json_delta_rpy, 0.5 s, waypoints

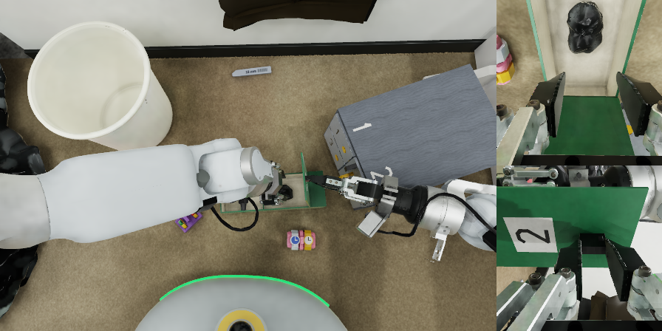R 401 -75 241, 25 96 -13, -1 14 99, 22. L 404 -24 88, 3 -35 -94, 100 9 0, 47. Camera 306 1 860, 19 8 -98, 3 -100 -7

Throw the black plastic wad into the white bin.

{"right": {"position": {"x": -0.1, "y": 0.0, "z": 0.0}, "rotation": {"roll": 0.1, "pitch": 0.0, "yaw": -0.1}, "grip": 0.09}, "left": {"position": {"x": -4.0, "y": 3.5, "z": -65.4}, "rotation": {"roll": 0.3, "pitch": 0.0, "yaw": 0.2}, "grip": 0.48}}
